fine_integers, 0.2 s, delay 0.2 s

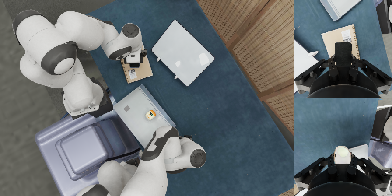R 290 -176 112, -5 26 -96, -99 8 7, 50. L 305 313 75, 0 0 -100, -91 41 0, 51. Camera 157 -130 1369, 8 16 -98, 89 -45 0
28981,-17555,11187,-20067,21986,3443,4956,30526,31330,7544,17122,-26312,-14,5071

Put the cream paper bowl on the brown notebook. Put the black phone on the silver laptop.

29113,-17712,11191,-20131,22057,3288,943,30525,30234,7425,17569,-26031,-29,1055
